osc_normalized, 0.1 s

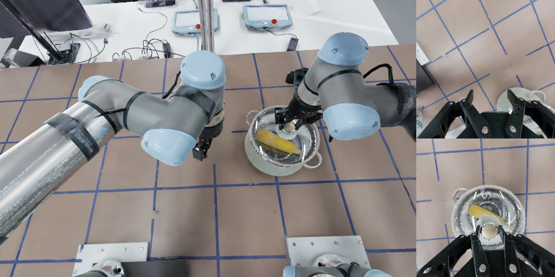R 461 -256 204, 0 0 -100, -6 -100 0, 46. L 398 7 230, -1 1 -100, 88 -47 -1, 85. Camera 160 -6 785, 42 3 -91, -3 -100 -5

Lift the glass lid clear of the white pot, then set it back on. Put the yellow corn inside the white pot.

[-0.001, -0.003, -0.021, 0.000, 0.000, 0.000, 0.86, 0.000, -0.002, 0.001, 0.000, 0.000, 0.000, -1.00]
